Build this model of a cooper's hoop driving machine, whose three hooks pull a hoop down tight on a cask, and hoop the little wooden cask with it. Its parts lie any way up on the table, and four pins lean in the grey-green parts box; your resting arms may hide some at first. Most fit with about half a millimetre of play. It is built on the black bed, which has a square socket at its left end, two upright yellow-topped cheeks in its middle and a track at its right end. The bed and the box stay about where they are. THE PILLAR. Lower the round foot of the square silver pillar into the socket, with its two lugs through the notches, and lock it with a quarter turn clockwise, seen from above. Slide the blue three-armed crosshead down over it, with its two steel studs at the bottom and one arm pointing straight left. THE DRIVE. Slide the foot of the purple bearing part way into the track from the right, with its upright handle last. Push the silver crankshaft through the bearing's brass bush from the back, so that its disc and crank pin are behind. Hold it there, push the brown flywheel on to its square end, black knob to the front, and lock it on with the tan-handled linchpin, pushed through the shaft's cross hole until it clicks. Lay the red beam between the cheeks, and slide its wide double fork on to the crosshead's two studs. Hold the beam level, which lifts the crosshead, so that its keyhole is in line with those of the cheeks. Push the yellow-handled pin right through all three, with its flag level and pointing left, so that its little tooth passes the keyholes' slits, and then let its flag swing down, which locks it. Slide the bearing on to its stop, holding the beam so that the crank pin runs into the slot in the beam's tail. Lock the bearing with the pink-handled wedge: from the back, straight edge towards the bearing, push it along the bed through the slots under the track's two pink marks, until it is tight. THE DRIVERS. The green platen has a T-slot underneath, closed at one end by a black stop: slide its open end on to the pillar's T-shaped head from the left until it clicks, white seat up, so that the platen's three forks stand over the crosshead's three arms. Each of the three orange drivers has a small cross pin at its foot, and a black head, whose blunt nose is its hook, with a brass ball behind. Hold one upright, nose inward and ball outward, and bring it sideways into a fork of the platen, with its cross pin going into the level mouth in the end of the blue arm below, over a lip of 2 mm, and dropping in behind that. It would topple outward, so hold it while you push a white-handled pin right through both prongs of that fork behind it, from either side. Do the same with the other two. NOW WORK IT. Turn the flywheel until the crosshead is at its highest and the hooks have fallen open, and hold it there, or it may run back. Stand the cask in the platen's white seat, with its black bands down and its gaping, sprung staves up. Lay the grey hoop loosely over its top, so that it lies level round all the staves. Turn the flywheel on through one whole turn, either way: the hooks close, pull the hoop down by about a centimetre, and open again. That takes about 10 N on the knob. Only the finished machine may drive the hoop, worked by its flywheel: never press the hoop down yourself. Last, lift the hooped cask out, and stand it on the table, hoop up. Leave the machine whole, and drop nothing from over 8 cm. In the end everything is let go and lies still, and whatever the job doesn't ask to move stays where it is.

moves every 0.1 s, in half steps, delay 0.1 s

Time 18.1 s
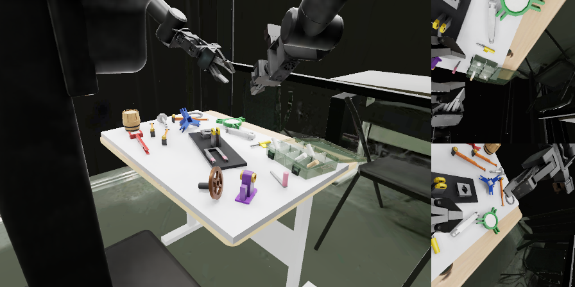C523 R530549477473564572596519520000e551455374 L512543505570556455551418476038e412455549

R539522441485502493500 L504526502487488516500e500526497
R527512459490502497500 L503516500491494509500e492528499
R526514460490500497500 L502516503491492509500
R533520450487500495500 L503522505490488514500
R542524438485502493500 L505524504489488515500
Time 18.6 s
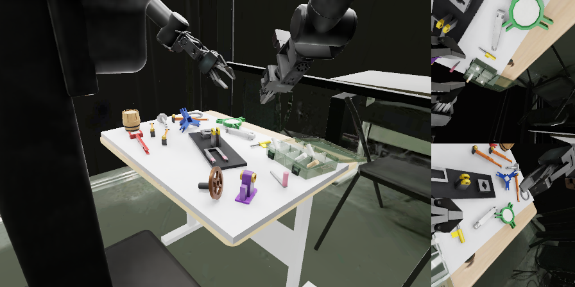C523 R536554467474571566597518519000e550453370 L512548506567560456562422487038e413460548

R530514459491502494500 L504516502493492510500e492530496
R528514460489502495500 L504516502493492510500e485536496
R534518451487500495500 L505520504489486512500
R543524440484502494500 L505524504488486514500
R530516459489502495500 L503516500493492510500
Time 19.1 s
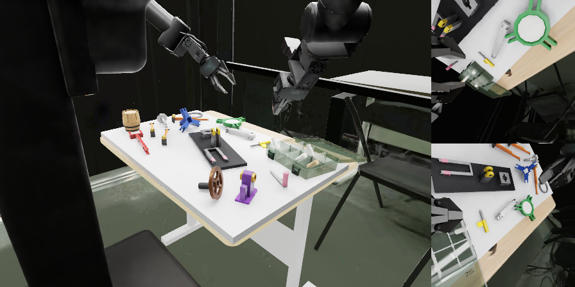C523 R545560452478580555598515516000e549451365 L513555507563565457573431502038e412467547

R528514460491502494500 L506516501493490510500e478550489
R535518449487500495500 L507522503489486512500e470566482
R541524437484502494500 L505526504486482515500
R530514462491502494500 L505516504491488509500
R526514460490502497500 L507520503491486511500
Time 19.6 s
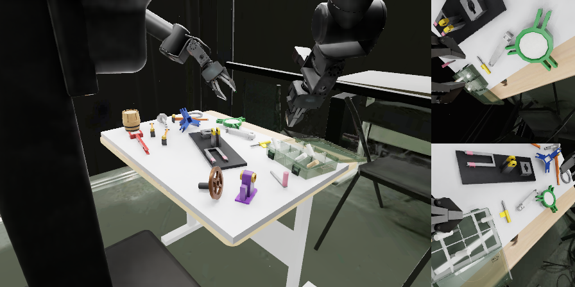C523 R553565440482587546598512514000e548450362 L513560507559569458579441515038e408479543

R533520450487500495500 L508530504488482518500e484568467
R532518455489502495500 L506524498488484514500
R513506481 L508526501488480514500
R505498497 L510536503486476522500
L510542498483474524500
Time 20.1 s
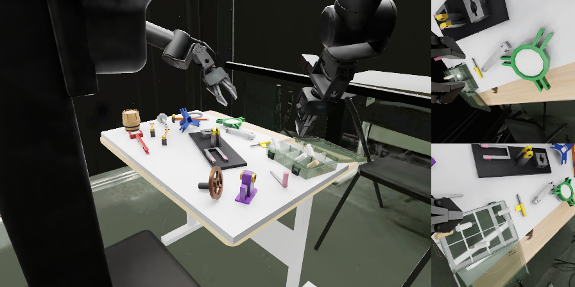C523 R558568432485590540599511513000e547450361 L514568508554574460584456532038e406491537

L510540498483472522500
L512540499485472523500
L511540495485472523500
L512522496491482511500
L509520496493486510500
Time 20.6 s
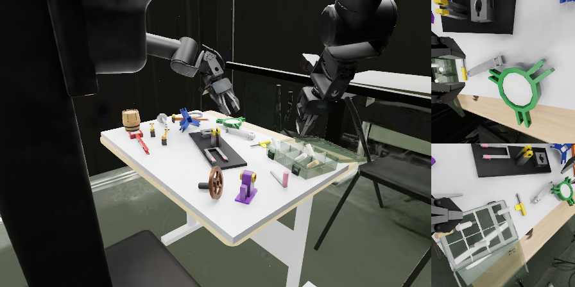C523 R558568432485590540599510513000e547450361 L516578507547579462580479556038e410503527

L508524501493482515500e517534461
L509522496492482513500e518536456
L507514495493488507500
L504512499496490508500
L506512501497490507500
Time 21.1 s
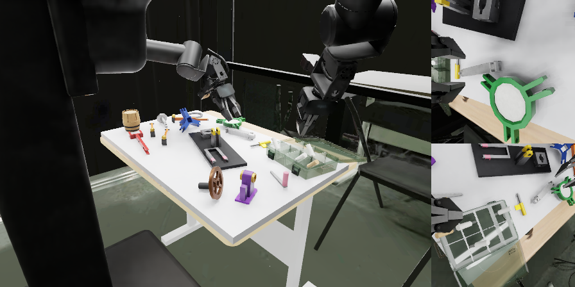C523 R558568432485590540599510513000e547450361 L517583507544582463574490566038e414510520

L508510497497490507500e513524464
L507512500496490508500e513528456
L508514494493488507500
L506512501497488507500
L504504502500494503500
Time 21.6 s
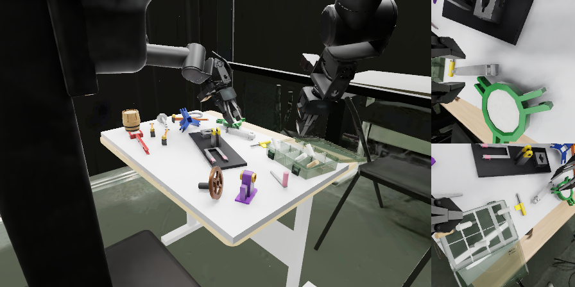C523 R558568432485590540599510513000e547450361 L518586506541584464569498572038e417513513

L504500502e502508486
L502500503e501508487
hold
hold
hold
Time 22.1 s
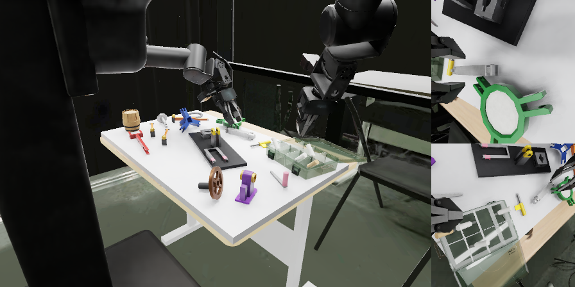C523 R558568432485590540599510513000e547450361 L519587506541584465568498573038e418515511

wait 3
L508512494e511502495
L521532481e529504482
L523536477501500502500e534504479
L511520485e521502488
L504504499
hold
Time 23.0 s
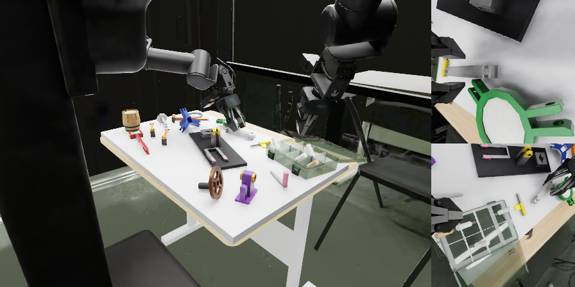C523 R558568432485590540599510513000e547450361 L522592502540584464568499574038e423515508

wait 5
L509514491
L517528483501500502500
L511520485500500503462
L504504495498500501462
L500500500500500500474e499504491
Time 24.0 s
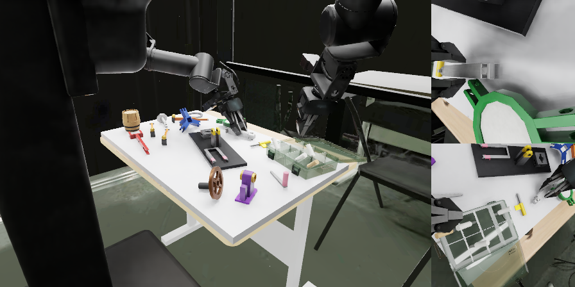C523 R558568432485590540599510513000e547450361 L524595500540585465568499574026e426515506

L500500500500500500481e499504491
L500500497498498501480
L499500498498500501480
L499486498
L499474498
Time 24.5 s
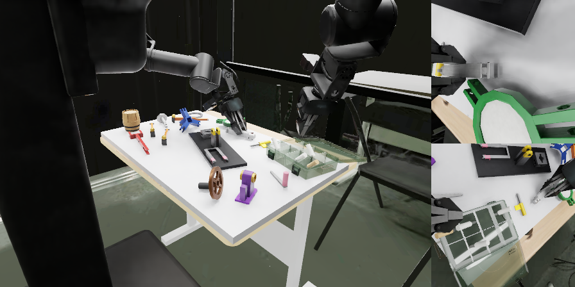C523 R558568432485590540599510513000e547450361 L524595501539585465568499574020e426516505

L502458499
L500448500
L498456501510510490490
L494468499519520482490e459506507
L485480493523524481490e453506509
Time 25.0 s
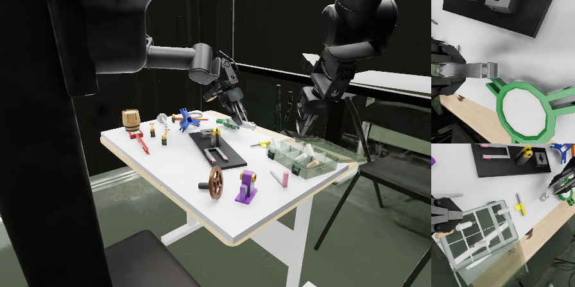C523 R558568432485590540599510513000e547450361 L524585501541585468571492570020e422515508

L483482490523524481490
L484480494525524483490
L481482491525524483490
L481482491526526484490
L479486491527526486490
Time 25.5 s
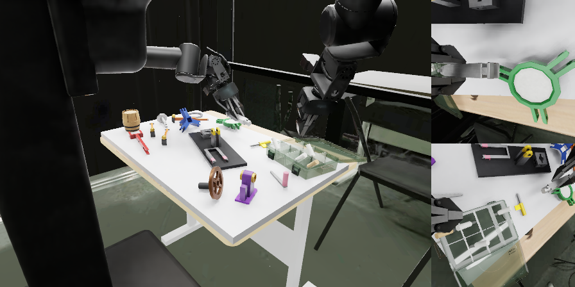C523 R558568432485590540599510513000e547450361 L521580500550584478580465548020e411515512

L481484491526524484490
L479484491527524486490
L479486491528524488490
L479486491527524486490
L479488491528524488490
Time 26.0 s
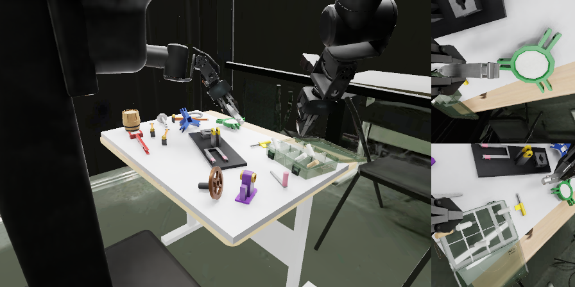C523 R558568432485590540599510513000e547450361 L516576499557581488582446519020e403512517

L477488492529522489490
L478488489529522489490
L477488492529524489490
L476490490527524490490
L478488493530522491490
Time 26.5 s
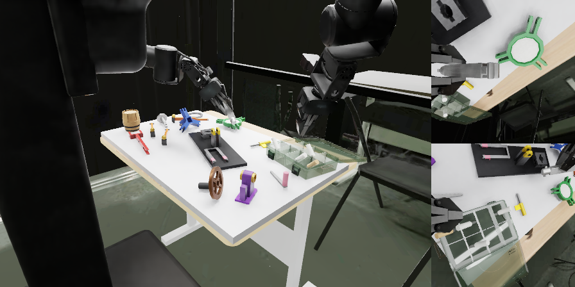C523 R558568432485590540599510513000e547450361 L511573498563577497576437486020e397508521

L477488492530520491490
L476490490530520491490
L477492492531522493490
L476494490533522494490
L477494492533520494490
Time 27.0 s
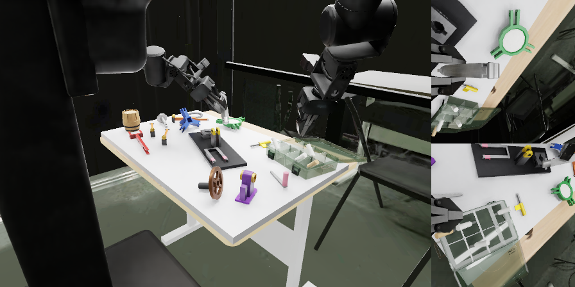C523 R558568432485590540599510513000e547450361 L506571497569572505566439456020e392506523

L475496493533518494490
L475498493533518494490
L474498491531518495490
L474500491532518497490
L475502493535516497490
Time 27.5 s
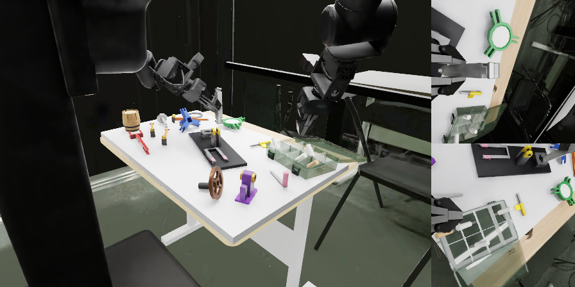C523 R558568432485590540599510513000e547450361 L500570496576564515552456427020e389503525

L475504493535516497490
L474506494533516499490
L483506497519508499490
L488508496517506500490
L489506498522508499490
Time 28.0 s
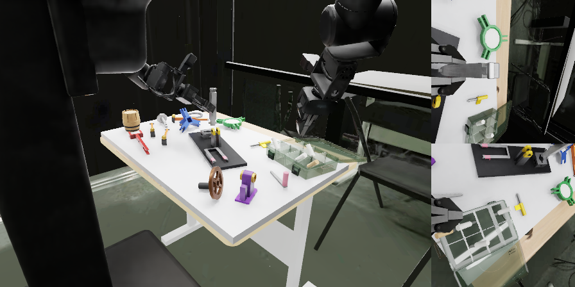C523 R558568432485590540599510513000e547450361 L495570495579557522541477412020e387503525

L487508495522510499490
L489508498522508499490
L492512499522508499490
L493512497522508499490
L494506499514504500490
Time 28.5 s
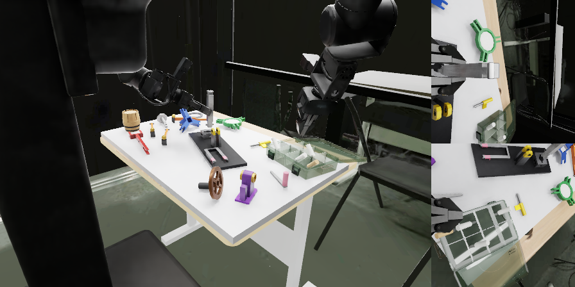C523 R558568432485590540599510513000e547450361 L492573494581552526533495406020e387503524

hold
hold
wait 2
L500508500
L497516500500500497490
L494520499
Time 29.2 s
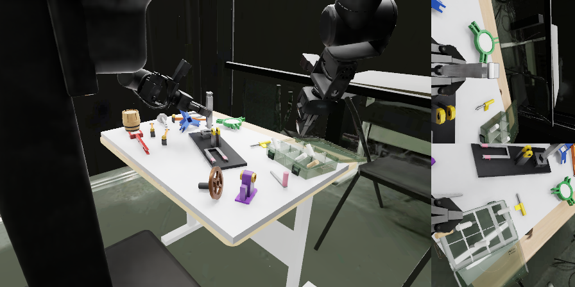C523 R558568432485590540599510513000e547450361 L492574494582550528532500405020e387504523

L493516497
L496510498
L499508498
L499510498
L499510498
